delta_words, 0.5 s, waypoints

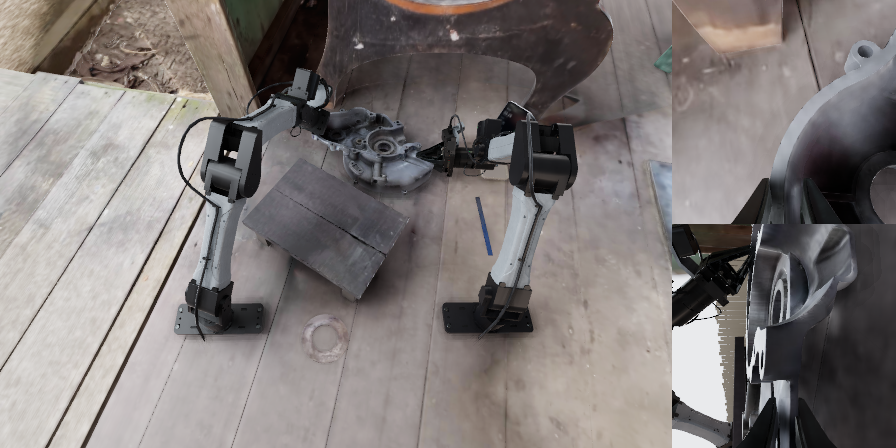R 240 795 644, -96 18 21, 19 98 3, 10. L -56 789 769, 22 78 59, 91 4 -40, 17. Camera 850, 0 88 47, 100 0 0

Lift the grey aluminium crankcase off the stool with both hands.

R right 6 down 13 away 4 tipaway 2 cw 1 tipright 4 close 10 L right 7 down 7 away 6 ccw 1 tipright 3 close 17
